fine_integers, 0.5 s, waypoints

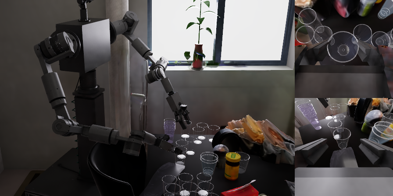R 549 -228 120, 28 77 -58, 94 -35 -1, 74. L 551 55 133, 50 -7 -87, -15 -99 0, 60. Camera 926 -1682 949, -32 88 -34, 94 34 0
54934,-22790,11981,-19717,-13646,-10140,7420,55133,5459,13328,29935,-2242,8026,5968

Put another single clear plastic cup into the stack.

54947,-22790,11985,-19714,-13653,-10144,7420,52362,5592,21037,26902,-10125,7231,6112
